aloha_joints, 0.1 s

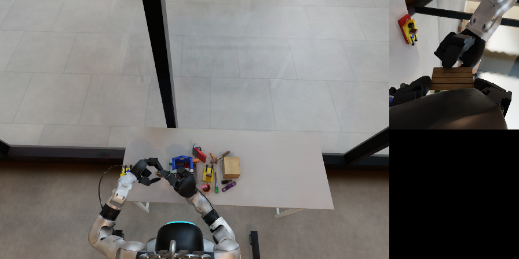R joints -21 -8 36 10 -69 -11 -58, 284 72 211, 48 86 -15, -6 20 98, 67, tips -23 46 131, -27 122 125, -51 43 53. L joints -23 50 -14 -16 -29 37 -16, 291 95 194, -20 -92 -33, 98 -21 -1, 23, tips 20 66 126, 15 90 124, 47 33 51. Camera 31 -30 1110, 45 -1 -89, 0 -100 2
[-0.407, 0.878, -0.241, -0.273, -0.500, 0.642, -0.285, 0.23, 0.020, 0.066, 0.126, 0.015, 0.090, 0.124, 0.047, 0.033, 0.051, -0.373, -0.148, 0.631, 0.177, -1.205, -0.185, -1.005, 0.67, -0.023, 0.046, 0.131, -0.027, 0.122, 0.125, -0.051, 0.043, 0.053]

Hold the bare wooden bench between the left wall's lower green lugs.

[-0.410, 0.862, -0.255, -0.286, -0.495, 0.658, -0.265, 0.30, 0.019, 0.067, 0.125, 0.015, 0.090, 0.123, 0.047, 0.033, 0.051, -0.373, -0.148, 0.631, 0.177, -1.205, -0.185, -1.005, 0.23, -0.023, 0.046, 0.131, -0.027, 0.122, 0.125, -0.051, 0.043, 0.053]
